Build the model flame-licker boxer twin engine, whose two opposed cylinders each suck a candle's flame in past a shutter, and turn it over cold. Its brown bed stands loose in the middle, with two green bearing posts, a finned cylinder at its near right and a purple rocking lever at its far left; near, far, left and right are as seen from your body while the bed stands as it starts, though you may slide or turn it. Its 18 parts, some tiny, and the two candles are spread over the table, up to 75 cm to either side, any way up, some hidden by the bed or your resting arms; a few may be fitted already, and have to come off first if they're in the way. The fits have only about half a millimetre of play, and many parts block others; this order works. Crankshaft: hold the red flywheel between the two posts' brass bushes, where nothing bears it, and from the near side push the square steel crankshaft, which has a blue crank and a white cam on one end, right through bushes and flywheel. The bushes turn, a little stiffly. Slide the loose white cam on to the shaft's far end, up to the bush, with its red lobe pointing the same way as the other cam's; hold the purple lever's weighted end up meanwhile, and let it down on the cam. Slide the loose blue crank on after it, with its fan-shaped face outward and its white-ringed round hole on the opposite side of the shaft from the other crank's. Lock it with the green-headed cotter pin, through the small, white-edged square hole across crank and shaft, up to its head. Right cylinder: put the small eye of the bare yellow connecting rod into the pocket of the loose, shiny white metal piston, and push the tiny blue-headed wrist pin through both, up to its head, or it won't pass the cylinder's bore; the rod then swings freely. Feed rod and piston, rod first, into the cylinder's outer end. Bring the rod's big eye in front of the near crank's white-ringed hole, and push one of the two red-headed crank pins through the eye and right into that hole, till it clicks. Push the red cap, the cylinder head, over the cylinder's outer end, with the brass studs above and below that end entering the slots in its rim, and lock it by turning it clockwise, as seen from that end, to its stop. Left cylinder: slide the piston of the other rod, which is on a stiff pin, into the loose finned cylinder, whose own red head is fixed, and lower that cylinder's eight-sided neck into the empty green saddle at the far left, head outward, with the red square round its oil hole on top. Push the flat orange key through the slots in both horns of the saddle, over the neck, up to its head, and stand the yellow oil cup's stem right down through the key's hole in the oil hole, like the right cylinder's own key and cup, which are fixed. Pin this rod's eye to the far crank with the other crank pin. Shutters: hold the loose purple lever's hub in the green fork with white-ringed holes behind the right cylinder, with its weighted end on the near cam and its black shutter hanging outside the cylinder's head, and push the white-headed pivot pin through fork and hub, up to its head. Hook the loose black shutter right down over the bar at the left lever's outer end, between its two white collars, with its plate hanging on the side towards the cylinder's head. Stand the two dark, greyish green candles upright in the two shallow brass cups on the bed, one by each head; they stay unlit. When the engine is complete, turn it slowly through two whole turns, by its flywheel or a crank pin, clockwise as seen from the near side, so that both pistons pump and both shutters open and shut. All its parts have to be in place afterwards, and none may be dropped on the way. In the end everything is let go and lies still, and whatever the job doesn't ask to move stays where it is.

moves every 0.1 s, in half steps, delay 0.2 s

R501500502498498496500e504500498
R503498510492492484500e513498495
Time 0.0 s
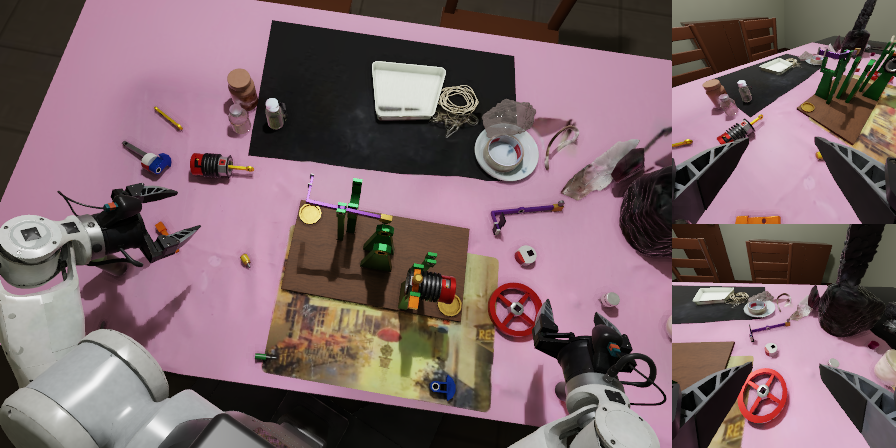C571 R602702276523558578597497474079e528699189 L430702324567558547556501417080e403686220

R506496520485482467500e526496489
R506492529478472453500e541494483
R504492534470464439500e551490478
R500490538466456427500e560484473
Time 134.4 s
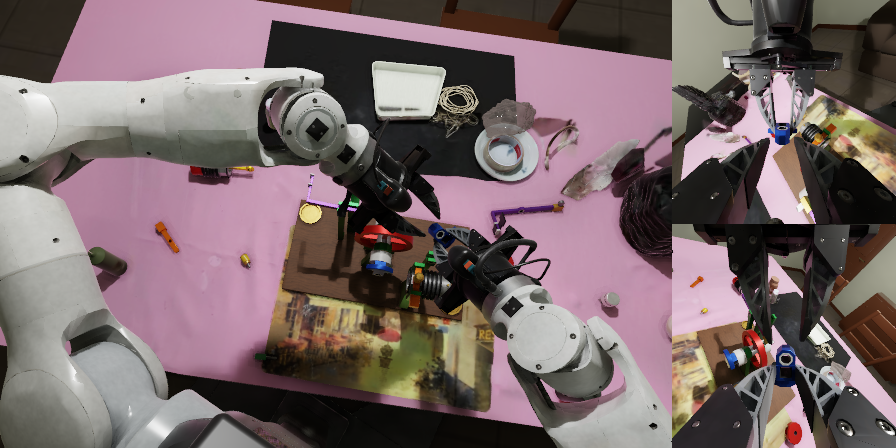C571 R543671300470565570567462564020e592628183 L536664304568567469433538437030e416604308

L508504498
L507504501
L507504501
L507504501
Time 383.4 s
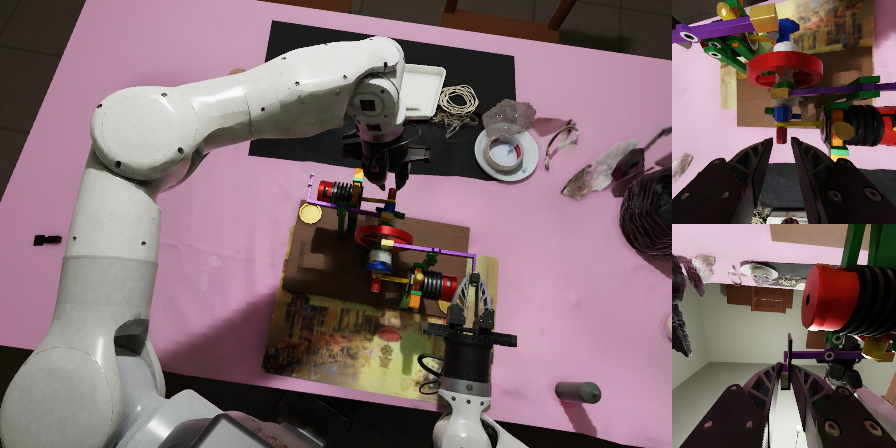C571 R557686289518494598402507518010e590641183 L526697334517596478404521519022e445618314

R495500498
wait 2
R497502499
R499506498
R500510500
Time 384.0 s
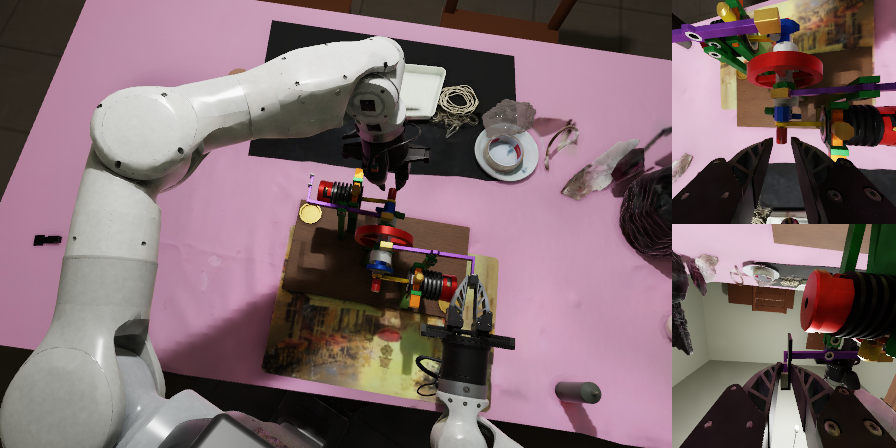C571 R557687288518494598402508518010e590642184 L526697334517596478404521519022e445618314

R502510499501500502490
R500512500
R500516500
R500516500
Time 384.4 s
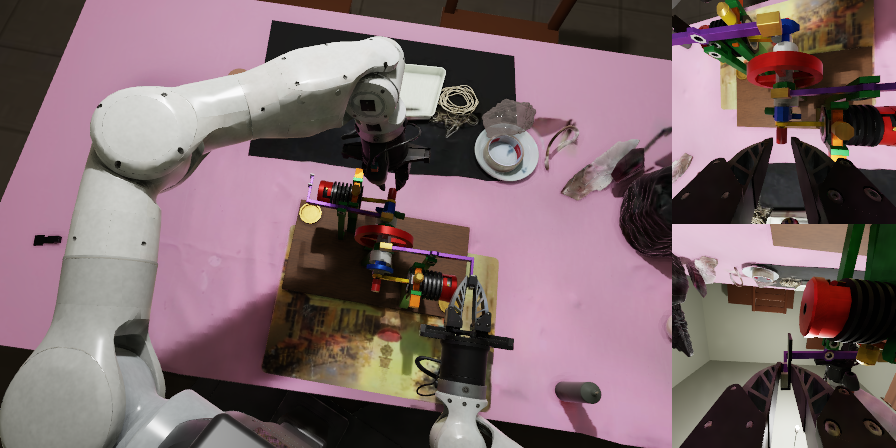C571 R557688288518494598402507518010e590643185 L526697334517596478404521519022e445618314

R500518500
R499518498
R497518499
R497518499
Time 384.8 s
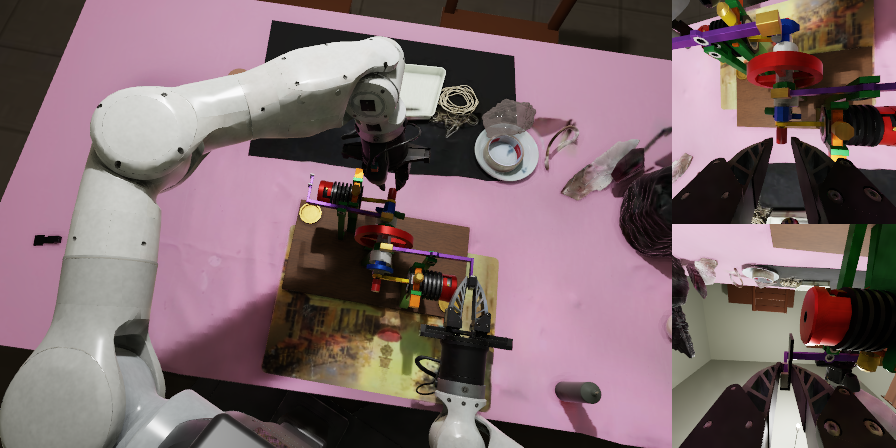C571 R557690288518493598402507518011e590644186 L526697334517596478404521519022e445618314

R500514500
R500508500
hold
hold
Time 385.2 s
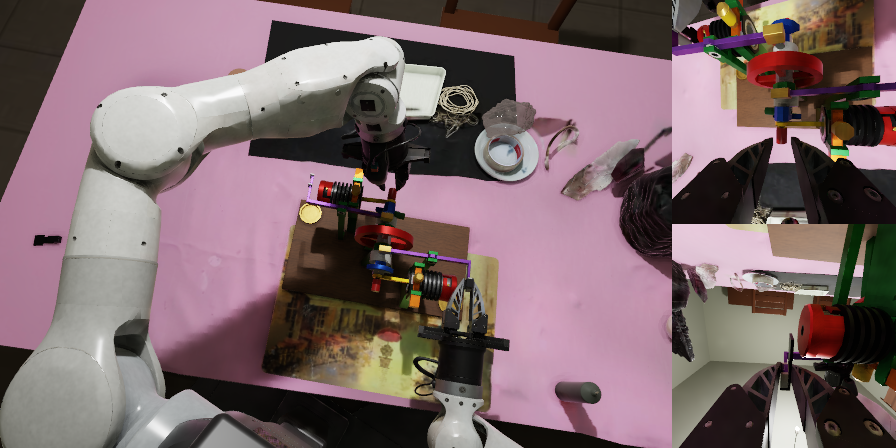C571 R557693288518494598402507518011e590645187 L526697334517596478404521519022e445618314

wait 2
R500504500
R500506500
R500504500
hold
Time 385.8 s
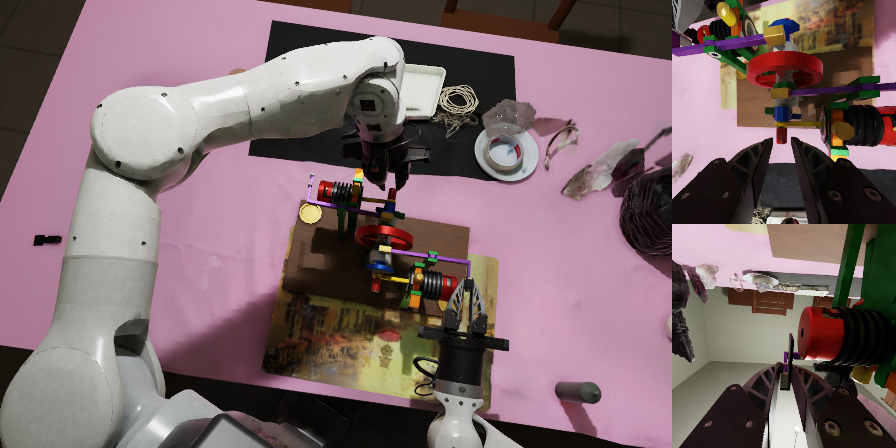C571 R557694288518494598402507518010e590646187 L526697334517596478404521519022e445618314

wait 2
L500498500e498496501
L496492502503496501500e495486498
L490482503503492501500e489474497
L484472504502488499500e482462496
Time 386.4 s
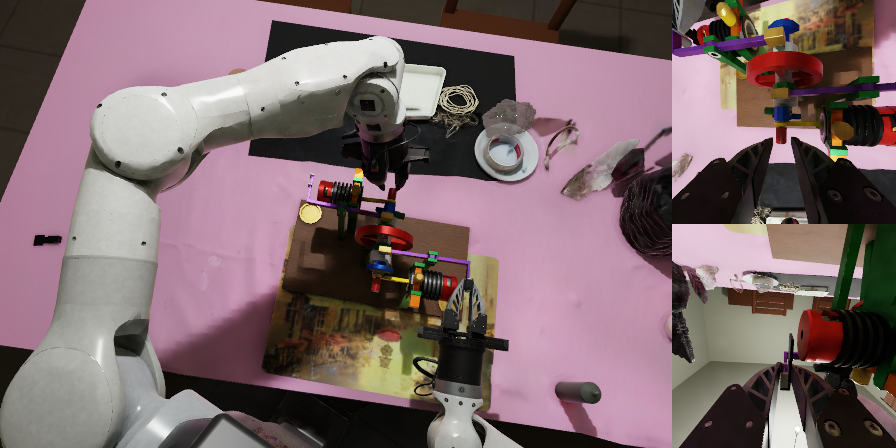C571 R557694288518494598402507518010e590646187 L526697334517596479404521518022e444617313

L476468510503484501500e476452492
L468462512503480501500e472444490
L460458514503474501500e465436485
L448458518501468502500e458432477
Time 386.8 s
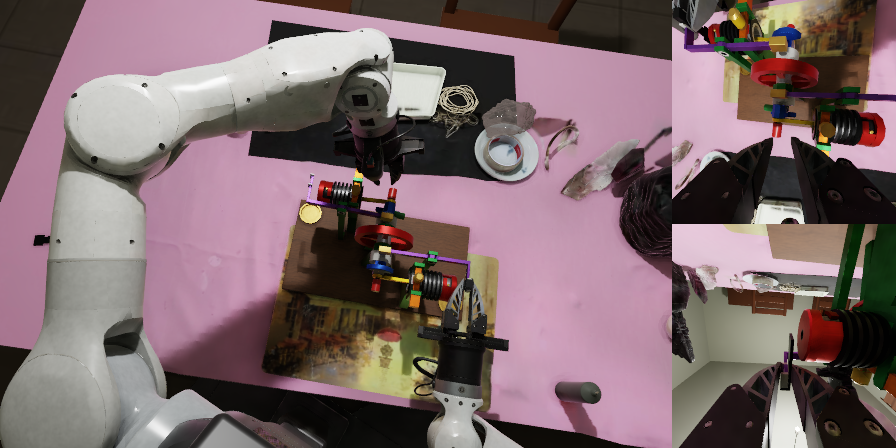C571 R557694288518494598402507518010e590646187 L522692335519596481403521508022e441610312

L439458521500462500500e451430471
L431456523501456497500e443430464
L422456523501450497500e437432458
L416458521497446495500e435436453
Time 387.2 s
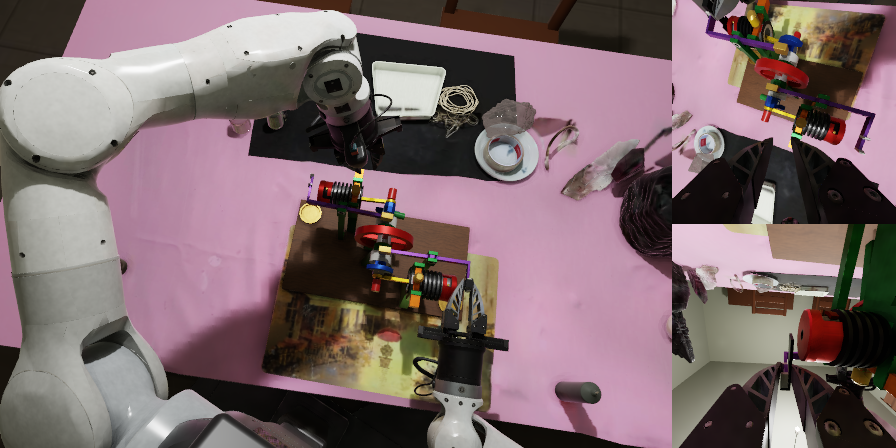C571 R557694288518494598402507518010e590646187 L512683339524596486404521483022e432597308

L412464517496444493500e432444448
L406468515494440492500e427452443
L408472505492438489500e425462440
L410480500491436487500e426470437
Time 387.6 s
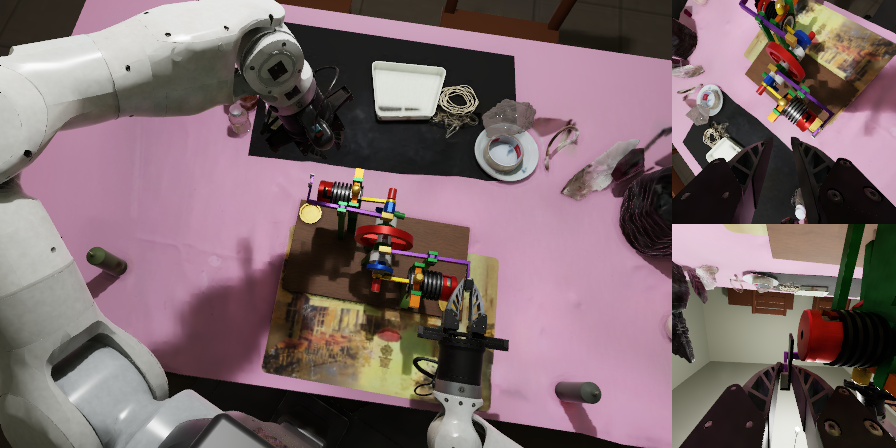C571 R557694288518494598402507518010e590646187 L493675343533594495423524442022e417584297

L414488491486438487500e429480438
L421494483484440486500e430490440
L431500475483444484500e433498441
L441506465483450484500e437504445
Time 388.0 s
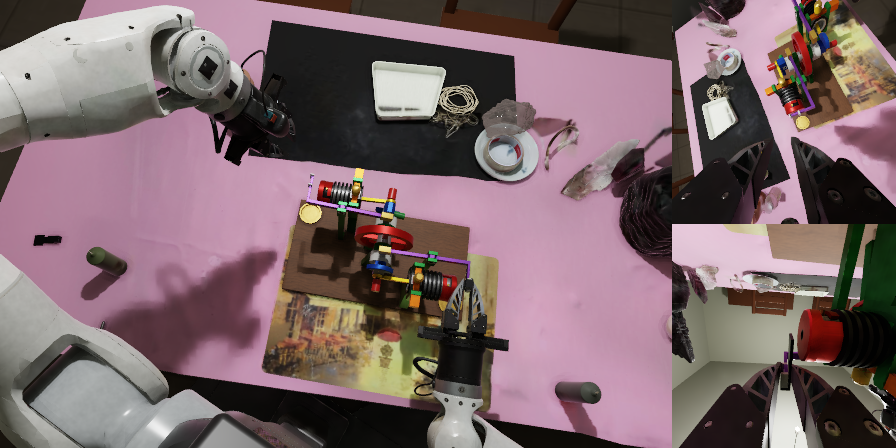C571 R557694288518494598402507518010e590646187 L478673342541591503454524414022e405580286

L453510462481454485500e444510450
L464514458479460486500e453514457
L474514459480466488500e458516463
L484514461483472489500e465516468
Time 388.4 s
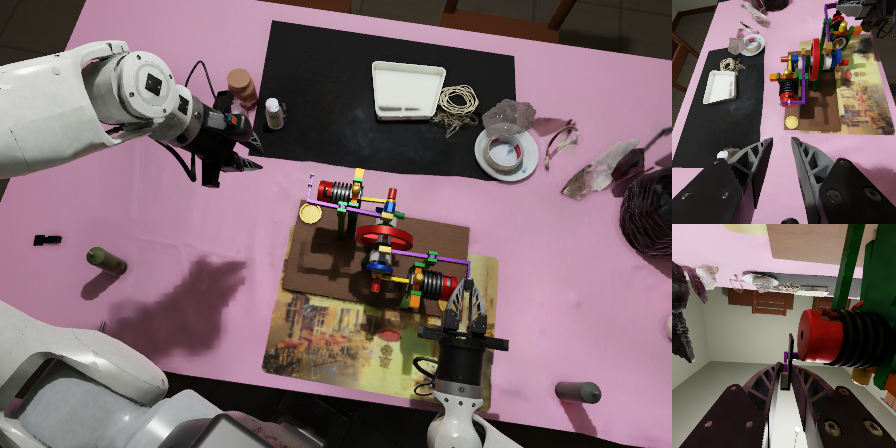C571 R557694288518494598402507518010e590646187 L467674336549587507490514401022e393581276

L491510466486478491500e474514475
L494508471488486495500e479512482
L498504483494492497500e488508490
L499502494e495502496
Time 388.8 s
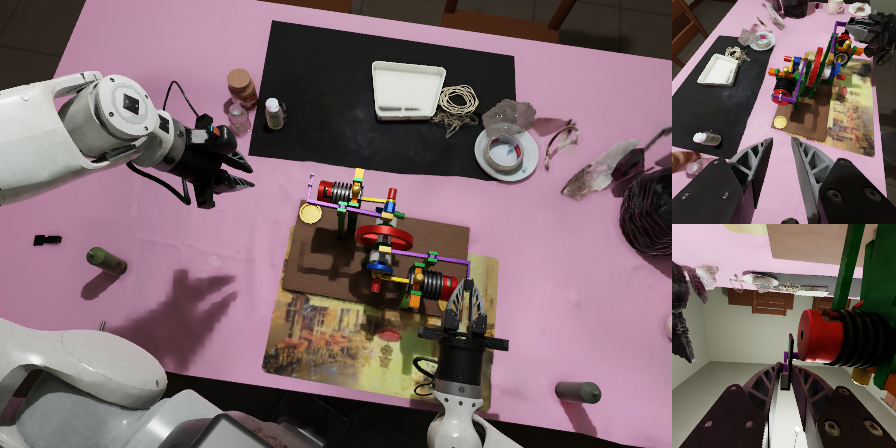C571 R557694288518494598402507518010e590646187 L463677329553584507510502400022e387584270

hold
hold
hold
hold
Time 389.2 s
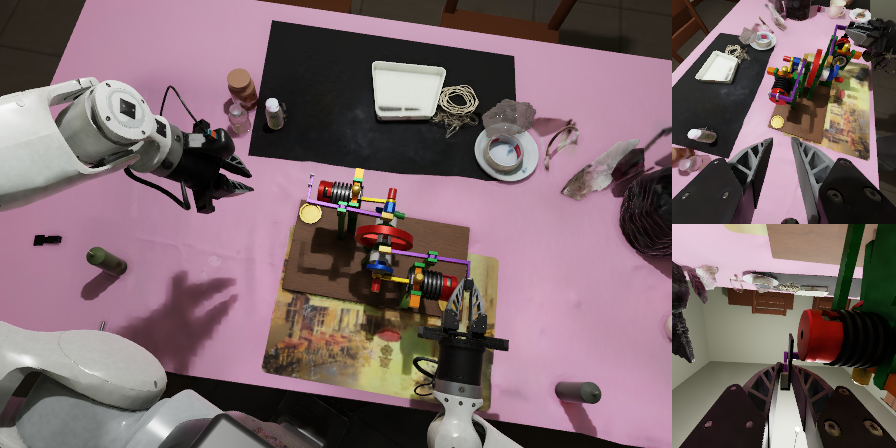C571 R557694288518494598402507518010e590646187 L463677327554584507512500401022e385584269

L500506496497500499500e501500502
L500522487492498497500e507498510
L497544472482494496500e515496519
L489566458474488498500e522494529
L483584446467482497500e527496538
L475596436462478497500e533498546
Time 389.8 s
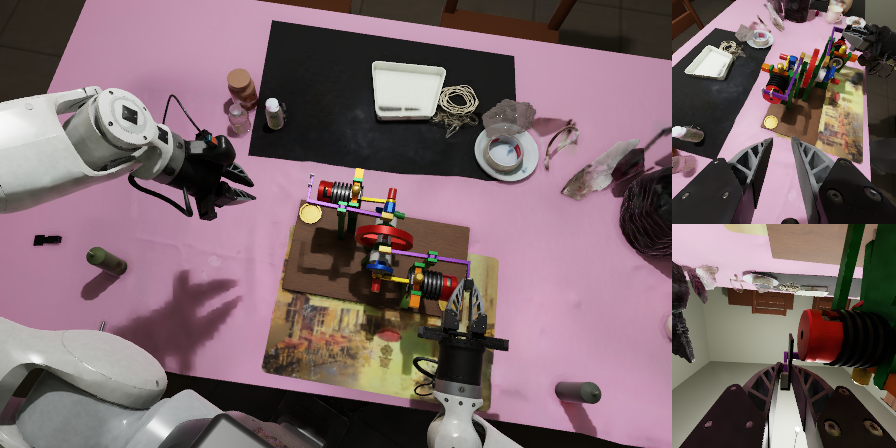C571 R557694288518494598402507518010e590646187 L463683324557582502515492402022e387584272

L463604429462472500500e539502552
L447608424461464503500e540508556
L430610422461458507500e545514560
L411608420463454515500e547522563
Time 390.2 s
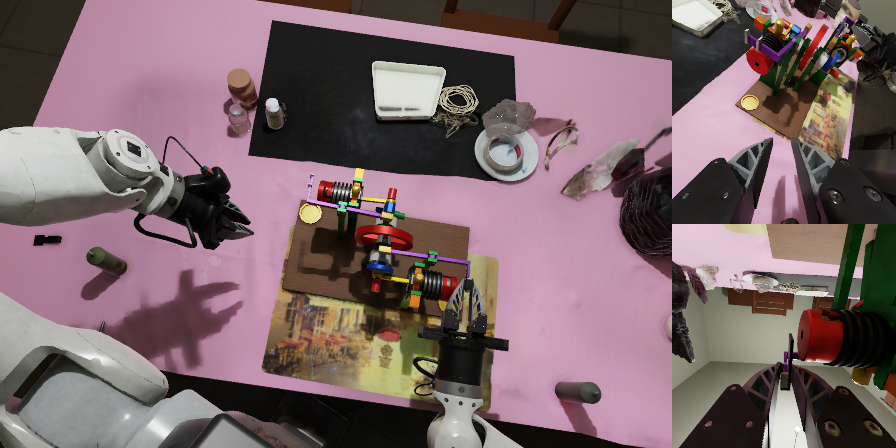C571 R557694288518494598402507518010e590646187 L458703310561579492535464413022e395585283

L391604417467452524500e546528562
L372598416473452530500e545536560
L353586414477452534500e544544558
L339570413483456541500e541548553
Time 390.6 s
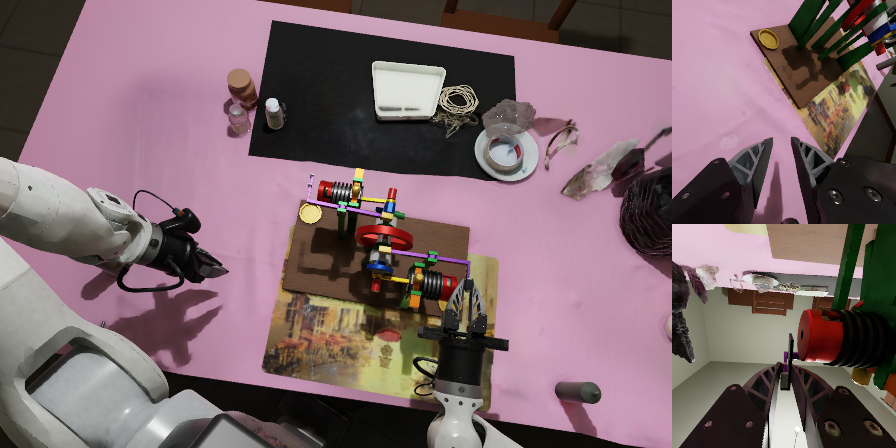C571 R557694288518494598402507518010e590646187 L441721298555584495563455437022e402589293

L330550413487462545500e538550546
L333530418490468546500e532550540
L338512424492474545500e528550533
L357496435495482541500e524544528
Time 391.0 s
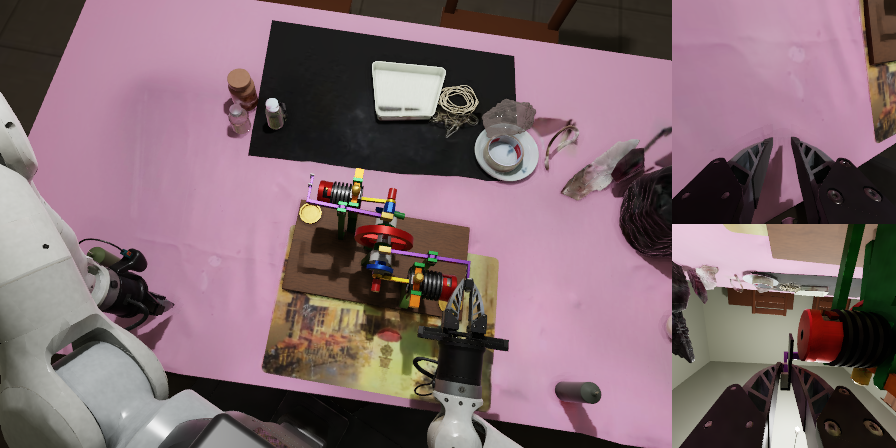C571 R557694288518494598402507518010e590646187 L405735282527596501591475467022e411599303

L381488445496488536500e520538521
L412486461496492527500e514528513
L448488473497494515500e508518507
L479494491499498507500e505508504
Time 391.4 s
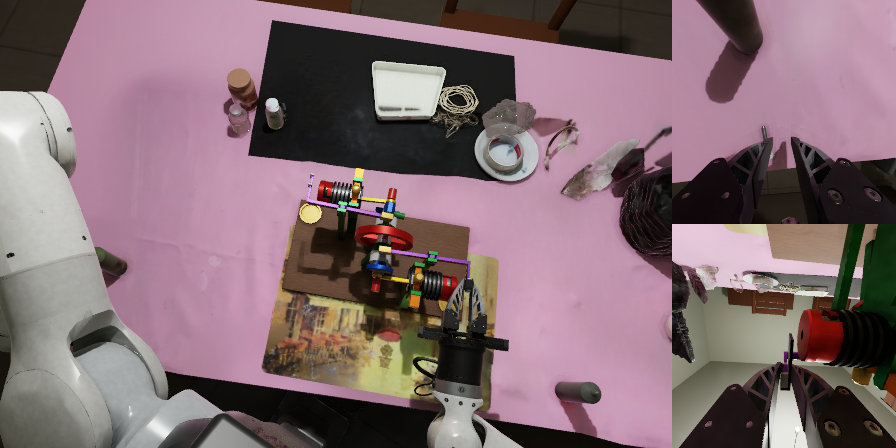C571 R557694288518494598402507518010e590646187 L383734272504600501597496477022e414606308

L495498496
hold
hold
hold
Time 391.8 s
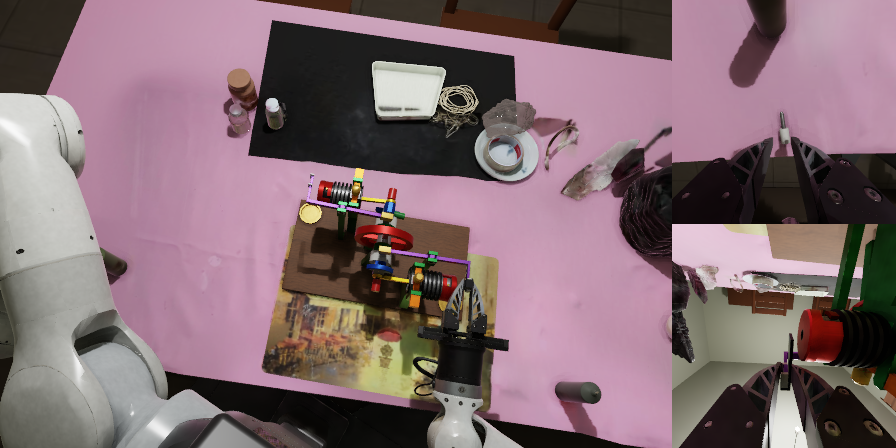C571 R557694288518494598402507518010e590646187 L378732270499600500598501478022e415608308

L504510498501488497500
L504520498503474494500
L504524500503478494500
L501522502503490496500
L502520504504494498500
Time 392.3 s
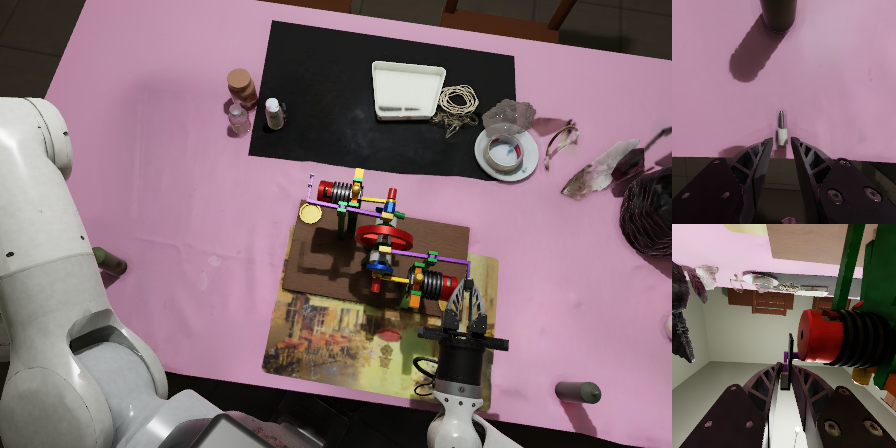C571 R557694288518494598402507518010e590646187 L379735269501600501600499490022e411608307

L499514503
L500510500
L498512501
L499510503
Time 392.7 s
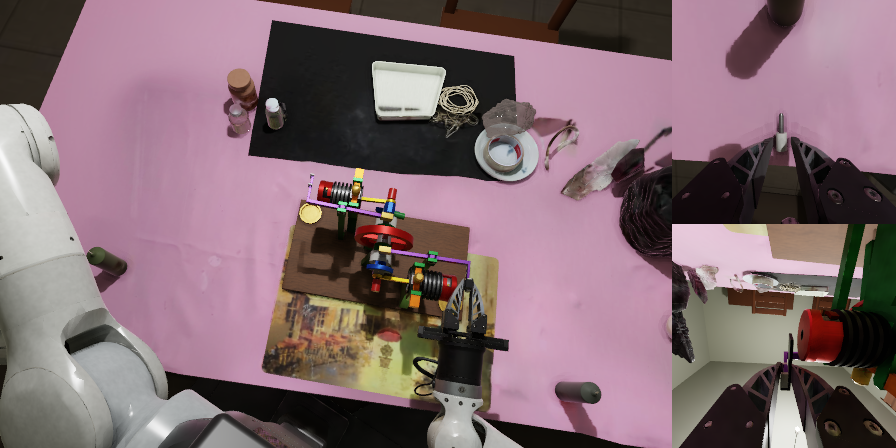C571 R557694288518494598402507518010e590646187 L379738270502600503600498493022e407610306

L499508503
L500504500
hold
L500502500500500500478
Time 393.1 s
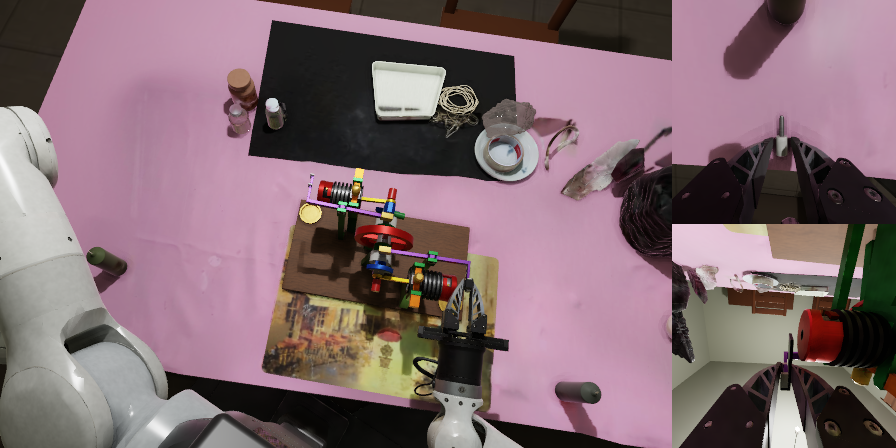C571 R557694288518494598402507518010e590646187 L379739270502600503600499493022e406611306

L500502500500500500478
L500502500499500498488
L500502500499500498489
L500502500500500500489
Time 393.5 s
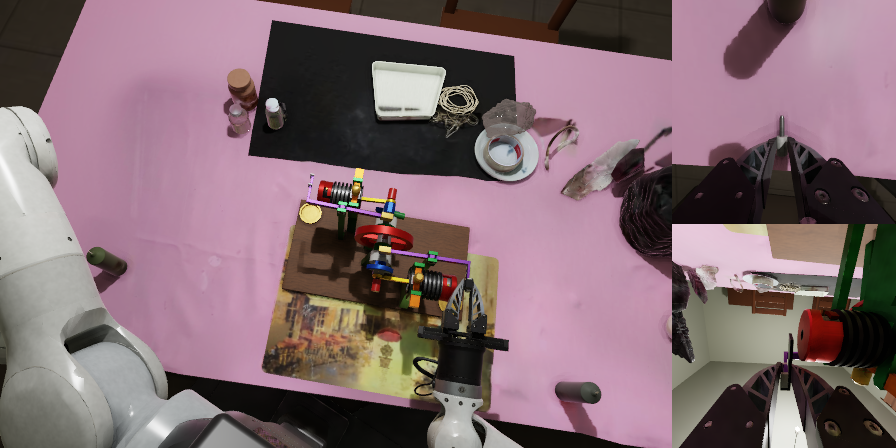C571 R557694288518494598402507518010e590646187 L379740270502600503600499493012e406611306

hold
hold
L500494500
L500486500
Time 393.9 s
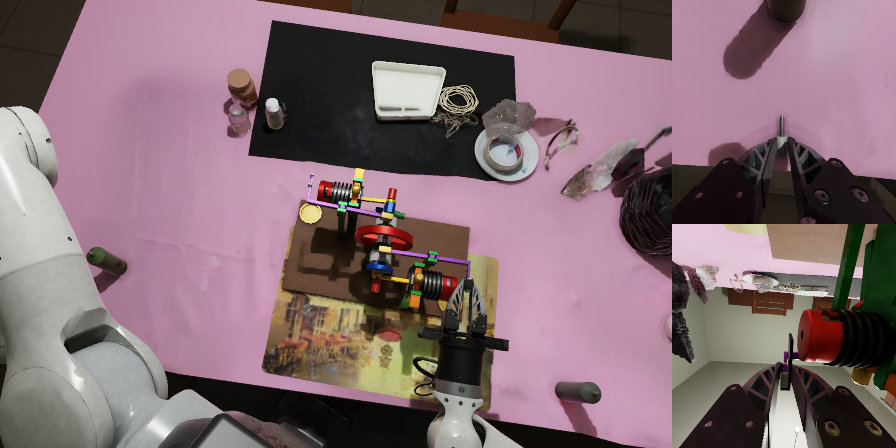C571 R557694288518494598402507518010e590646187 L379740270502600503600498493012e406611306

L500476500
L500472500
L500472500
L500484500
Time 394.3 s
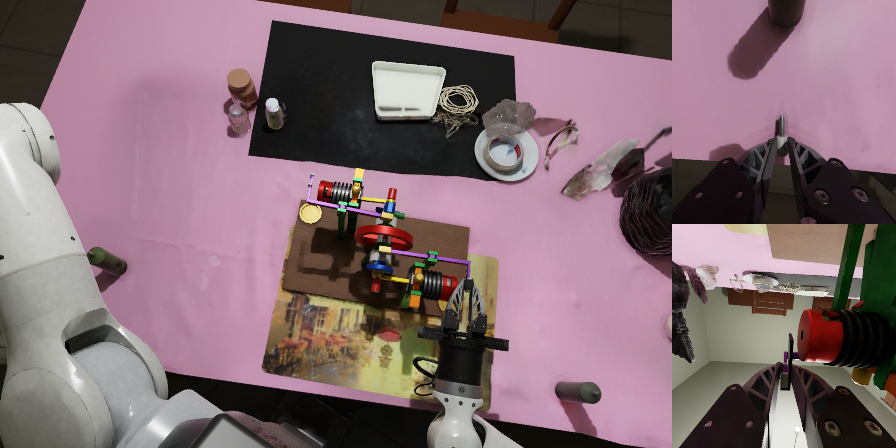C571 R557694288518494598402507518010e590646187 L379736270502600503600498493012e408609306

L501494502
hold
hold
hold
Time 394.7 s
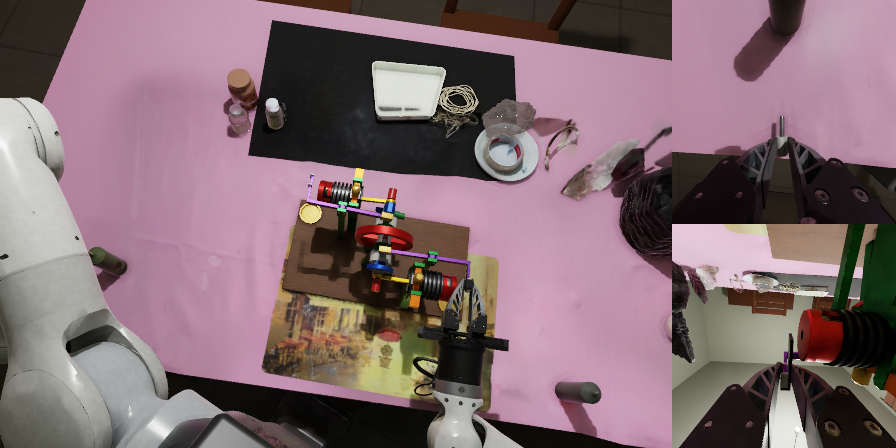C571 R557694288518494598402507518010e590646187 L379734270502600503600499493012e411606306

hold
L526496527503510492490e512488501
L594482588509536470490e541458501
L671454645517566450490e573422493
L706416656520588447490e593398476
L694390620516596453490e598392458
L646392572511584469490e581406448
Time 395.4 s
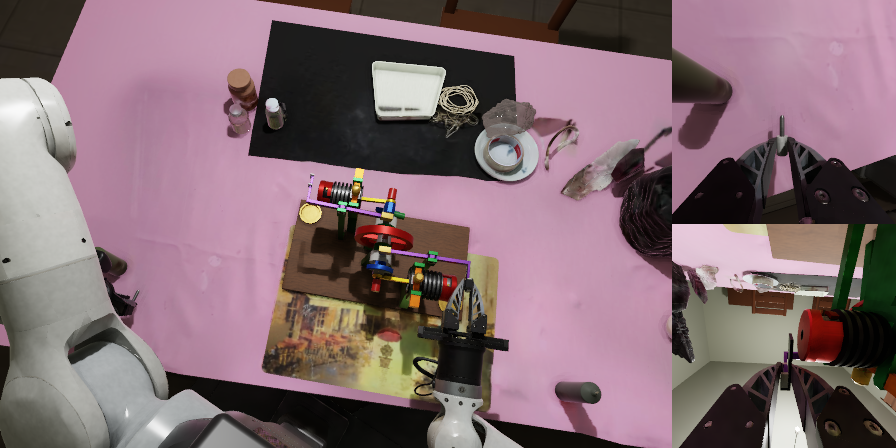C571 R557694288518494598402507518010e590646187 L409724292533594503584472453012e422594304

L582426536506554486490e551440460
L533468516504522495490e521474480
L505494506
hold
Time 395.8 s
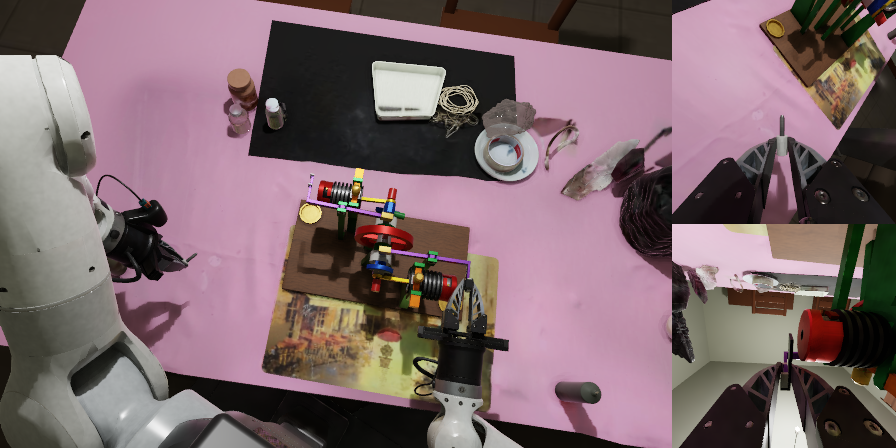C571 R557694288518494598402507518010e590646187 L429709301545589491553465423012e434581298

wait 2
L508500498499504498490e497500499
L527504491495512494490e490500498
L550506483489524492490e483498498
L569504482488536490490e475498495
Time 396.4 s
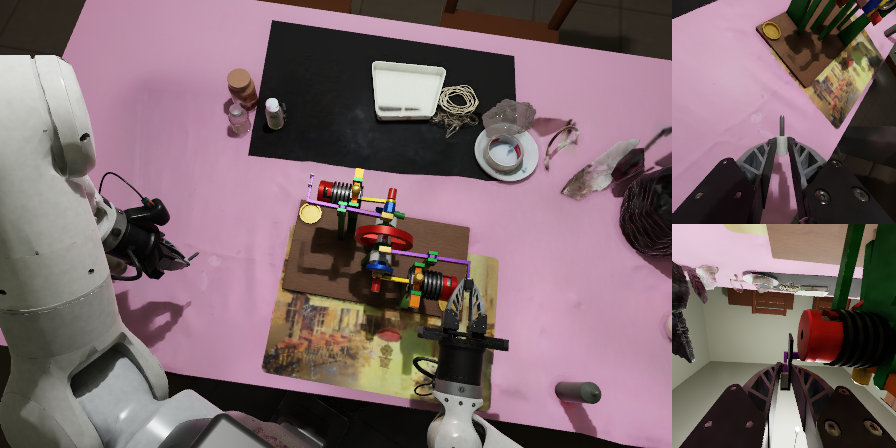C571 R557694288518494598402507518010e590646187 L431709300545588487550463421012e434580297

L584500488492546489490e469496493
L589496498498554488490e465498494
L592488515506558490490e461498494
L593480535516560492490e459498490
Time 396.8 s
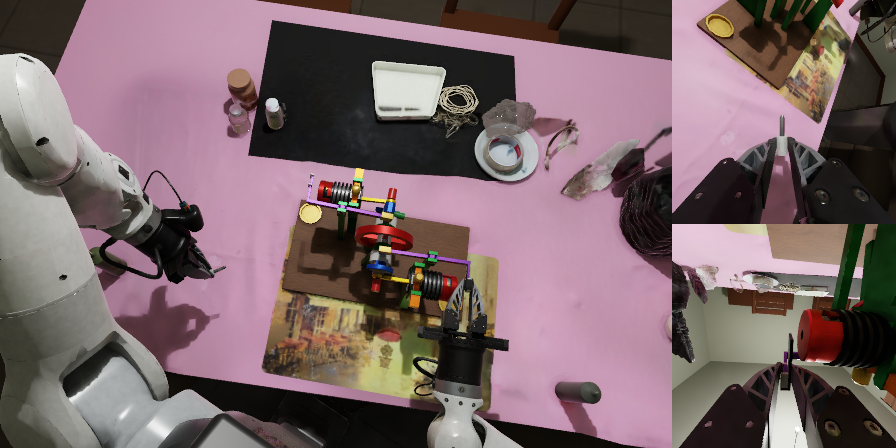C571 R557694288518494598402507518010e590646187 L445710295543584466520455413012e428580296

L594470559526560493490e458500488
L595458581537554497490e458500488
L596444597545546495490e461500486
L593430605548538493490e464500487
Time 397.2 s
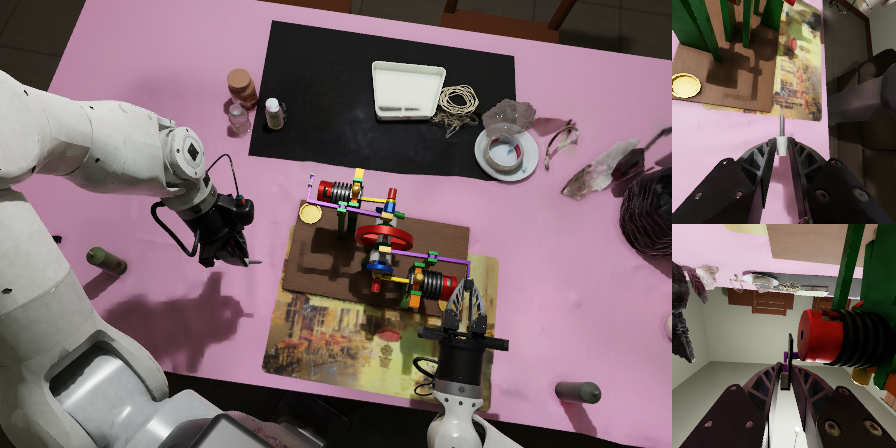C571 R557694288518494598402507518010e590646187 L459706303530588463486466407012e421579294

L583424603548528493490e467502488
L572422591544520493490e472502490
L557432570533514494490e480502492
L537454544520506496490e489502497
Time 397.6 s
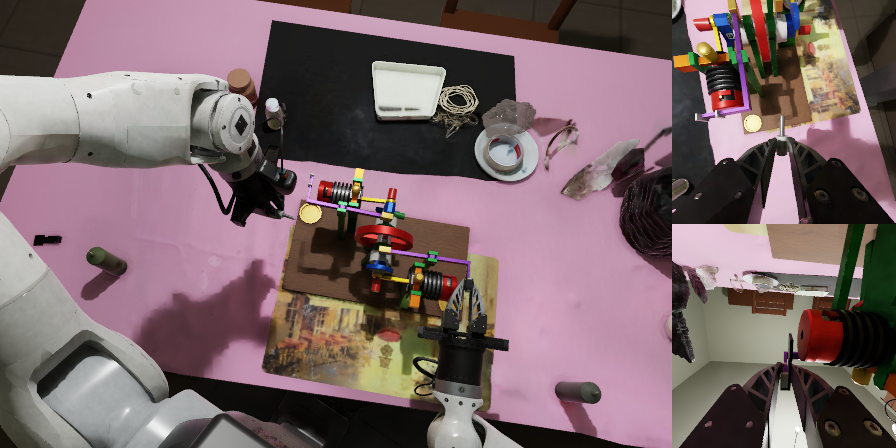C571 R557694288518494598402507518010e590646187 L475693323525596486461497408012e415579292

L514480518508502498490e495502498
L505494504
hold
hold
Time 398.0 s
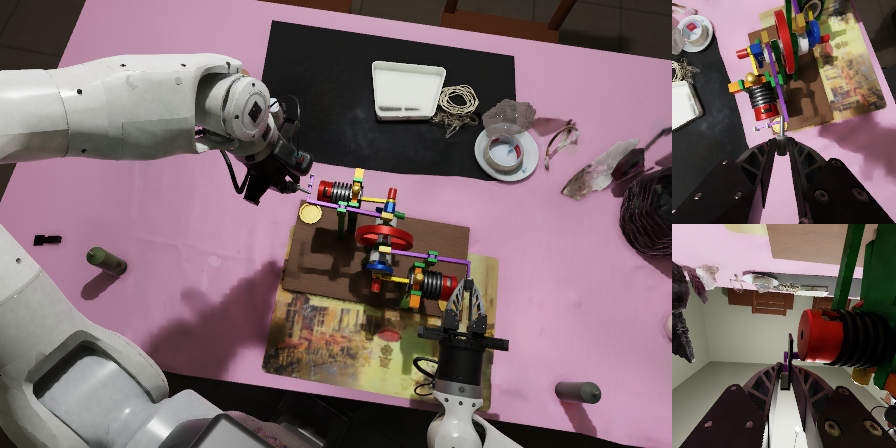C571 R557694288518494598402507518010e590646187 L481686330526596497457509410012e413580291

hold
L506498508502504499490e506500503
L530496523509518500490e528498510
L563496535516538501490e559498523
L599498534521558500490e587504531
L629506518521574500490e607516536
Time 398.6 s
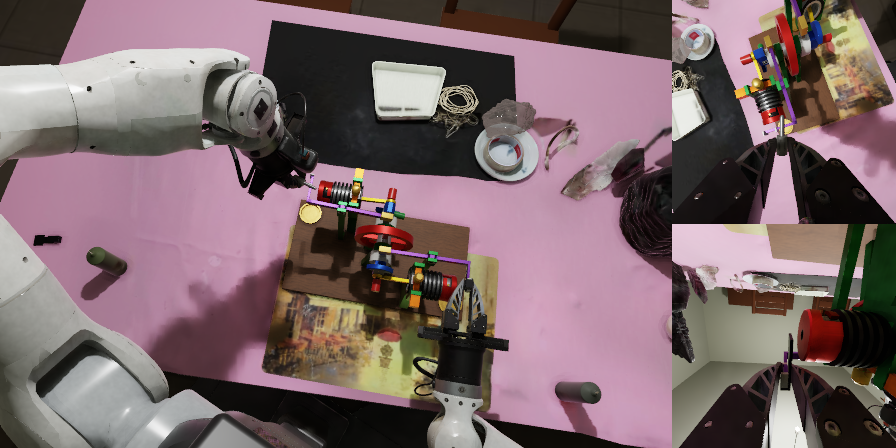C571 R557694288518494598402507518010e590646187 L486685333527596499448513415012e417580293

L655518489516584501490e622530538
L665532454509588500490e627546535
L663544423504586498490e626558529
L647548405499580498490e614566519
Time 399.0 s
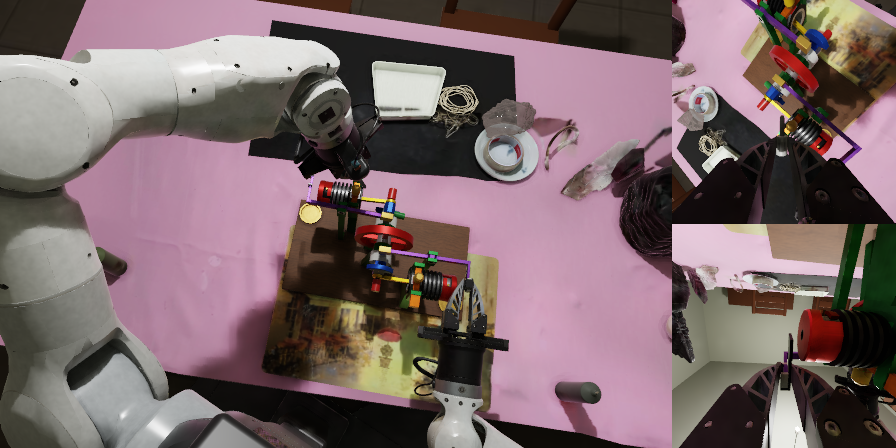C571 R557694288518494598402507518010e590646187 L518687333526596496409523465012e441585300

L620544401495568498490e596564511
L589536415494552497490e573554505
L553524445495530498490e544536502
L522510477497512499490e518516500
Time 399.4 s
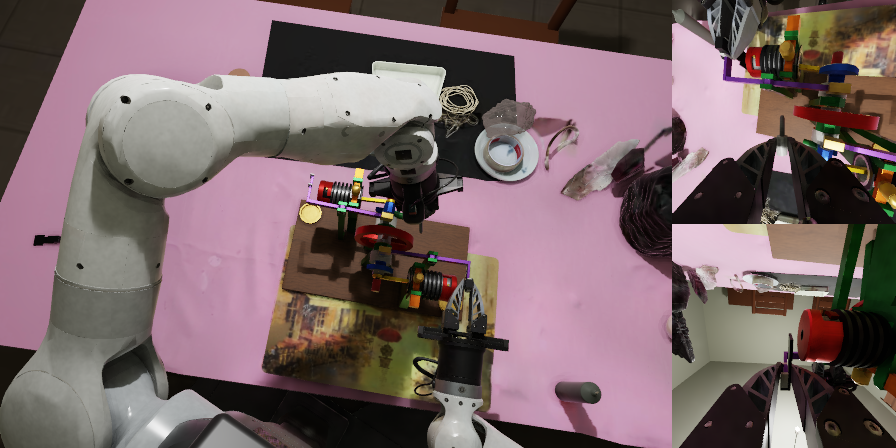C571 R557694288518494598402507518010e590646187 L540694317523596483403524509012e458594303

L505502497
hold
hold
hold
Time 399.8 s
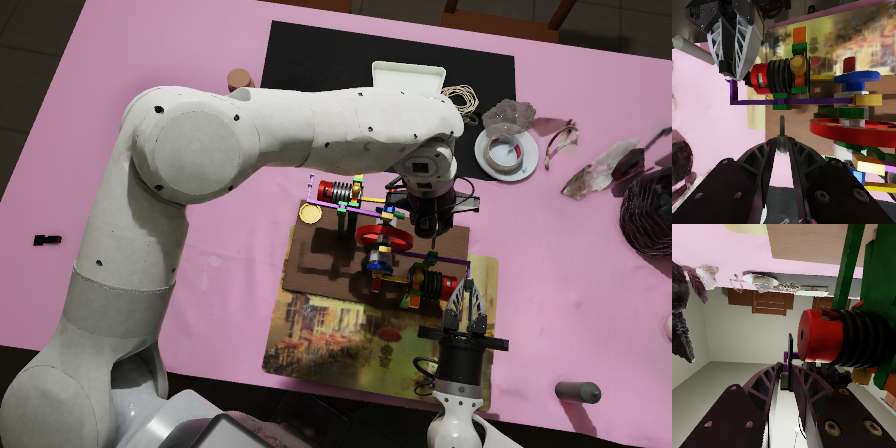C571 R557694288518494598402507518010e590646187 L545696312521595479405525518012e463598303

hold
R500498500
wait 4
L499502494
L497502490
L495502487
L496498488
L496498488
L497498486
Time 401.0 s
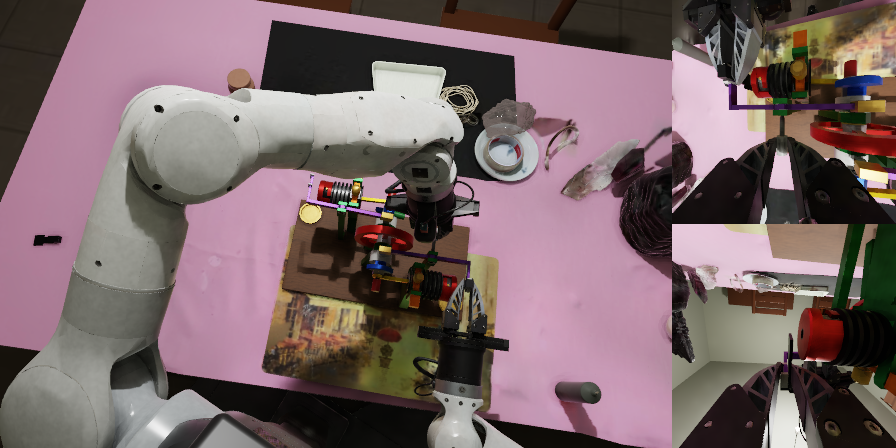C571 R557694288518494598402507518010e590646187 L545696310521596480405525518012e463598303

L496500484
L495502482
L495502482
L497502481
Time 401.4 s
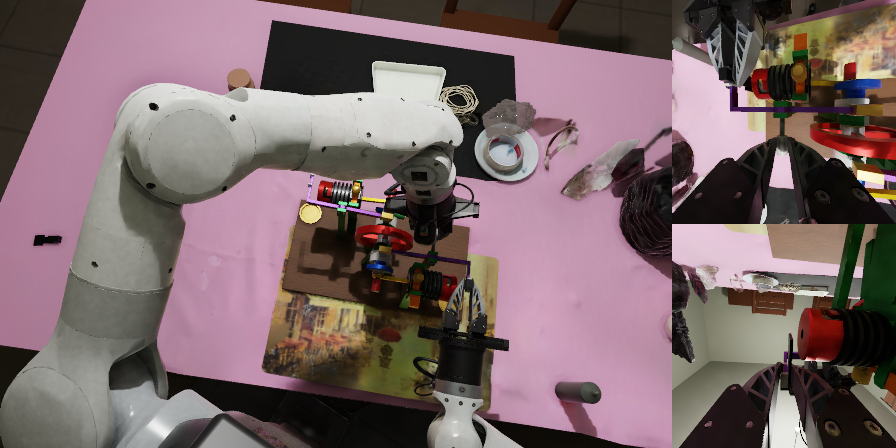C571 R557694288518494598402507518010e590646187 L544696309522596481405525517012e462597302

L497504481
L497504481
L496504480
L496504480
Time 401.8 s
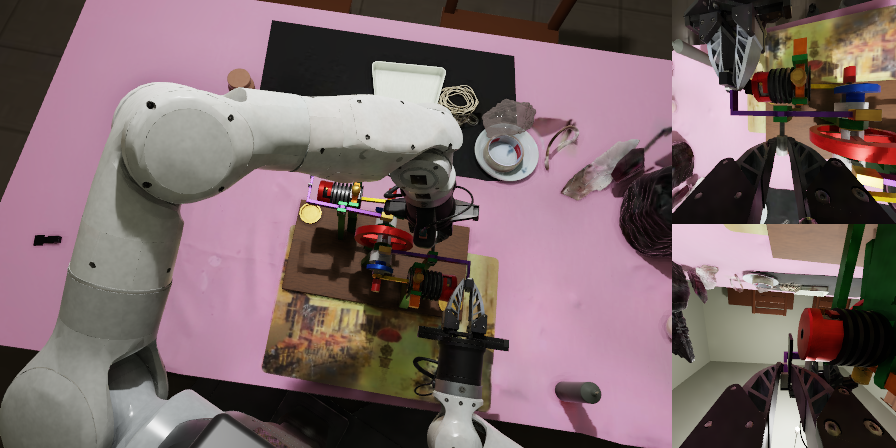C571 R557694288518494598402507518010e590646187 L544696308522596481405525517012e462596302

L497504481
L497504481
L497502481
L496502480
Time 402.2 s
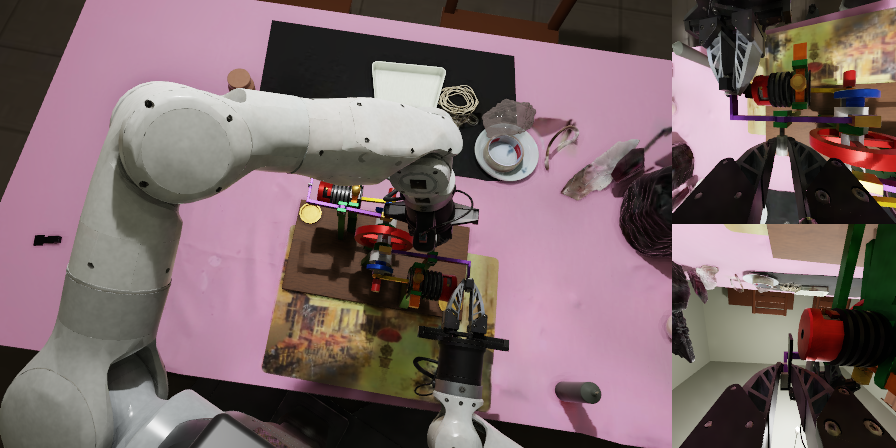C571 R557694288518494598402507518010e590646187 L544696307522596481405525518012e462596302

L496502484
L496504484
L497504486
L497504486
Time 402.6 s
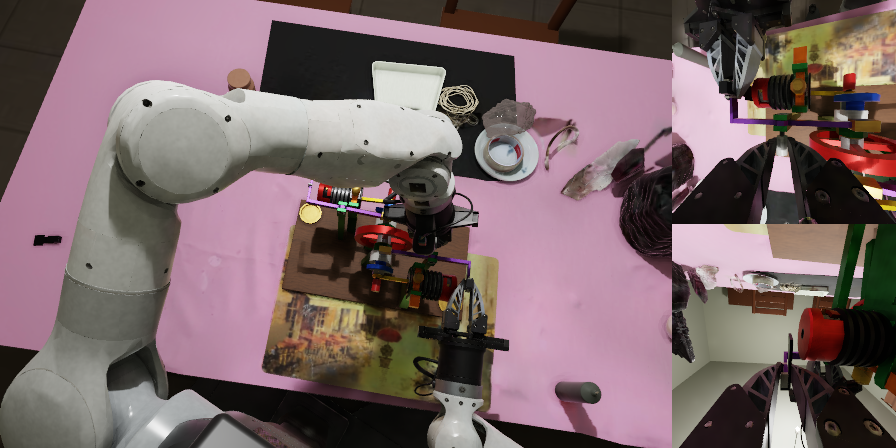C571 R557694288518494598402507518010e590646187 L544696306522596481405525517012e462595302

L497504486
L498504488
L498504488
L498504488
L498504488
L498504488
L498502488
L498502488
L498502488
L498502488
L499502489
L497502490
L497502490
L497502490
L498502492
L498502492
L498502492
L499502494
L499502494
L499502494
L499502494
L499502494
L499502494
L499502494
L499502494
L498502496
L498502496
L498502496
L498502496
L498502496
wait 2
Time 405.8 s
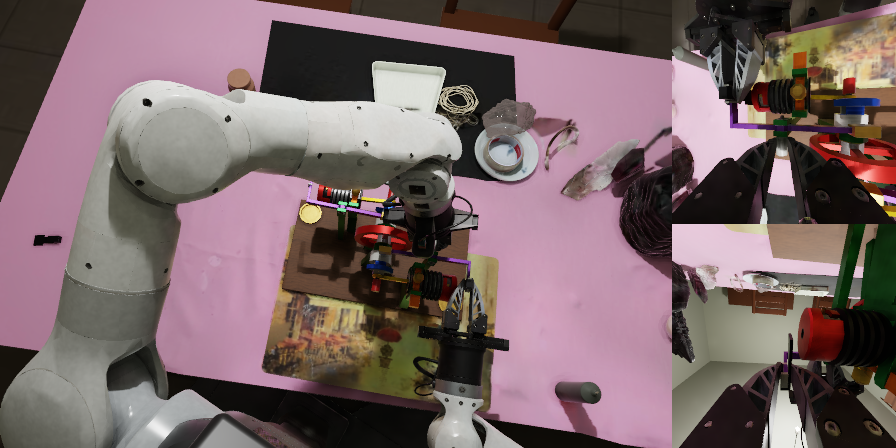C571 R557694288518494598402507518010e590646187 L543696304522596480405525518012e462595302

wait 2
L498502496
L498502496
L498502496
L498502496
L499502498
hold
R500500500500500500514 L500502500500500500514
R500500500500500500510 L500502500500500500507
R500500500500500500508
L501496506
L501496506
L501496506
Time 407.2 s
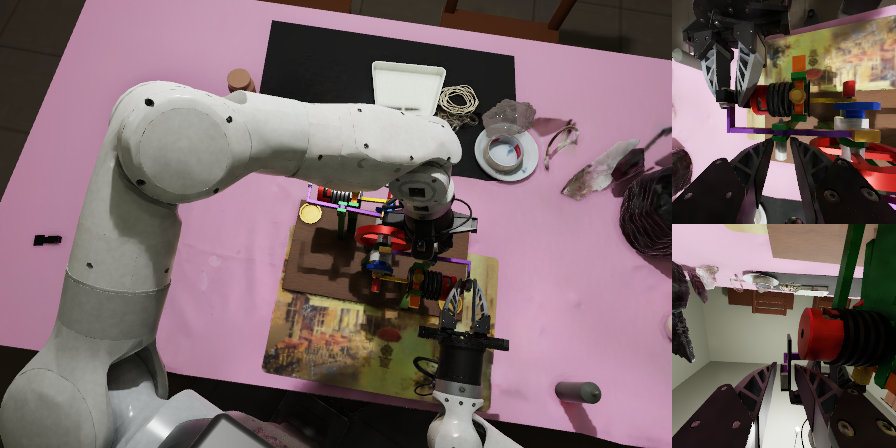C571 R557694288518494598402507518020e590646187 L543697303521595479405525518019e462595302

L501496506
R500500496 L501492506
R497500490 L498490505
R497502486 L498488505
R499504485 L497488504
R502504486 L498488505
